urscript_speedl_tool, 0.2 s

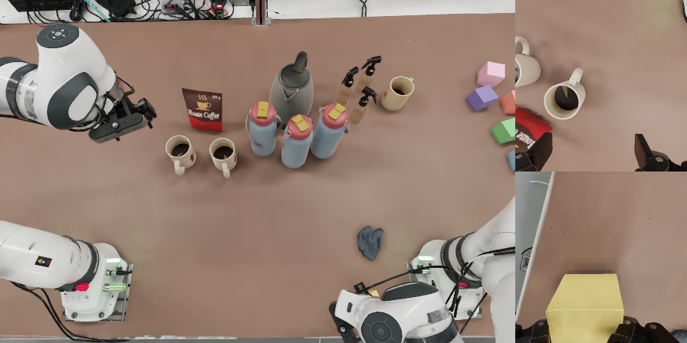R 300 996 -23, 25 96 10, -41 1 91, 54. L -353 772 418, 0 100 1, -92 0 -40, 85. Camera 1036, -2 93 36, 100 2 0

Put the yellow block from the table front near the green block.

speedl(in_tool([0.004, 0.036, -0.146, 0.03, 0.00, 0.04]), a=5) # right
rq_move(214) # right
speedl(in_tool([0.000, 0.000, 0.000, 0.00, 0.00, 0.00]), a=5) # left
rq_move(0) # left
